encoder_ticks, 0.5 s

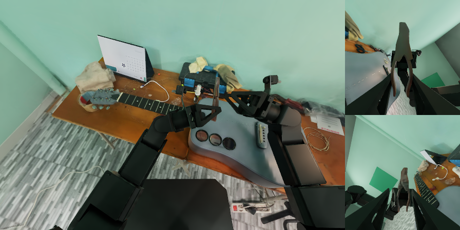R joints 1 20 2 -95 -107 28 62, 476 -150 236, 35 92 19, 52 -2 -85, 50. L joints 4 -1 -27 91 81 -24 -46, 444 -105 206, 20 -97 17, -49 5 87, 41. Torso joints 100. Base. Camera 217 28 573, 50 0 -87, 0 -100 0
2056,2279,2067,965,833,2364,2751,50,2091,2035,1736,3079,2971,1778,1523,41,100,0,0,2048

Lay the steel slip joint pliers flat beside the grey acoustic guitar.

2218,2456,1929,864,893,2255,2746,48,2153,1807,1763,3181,2975,1787,1336,0,100,0,0,2048
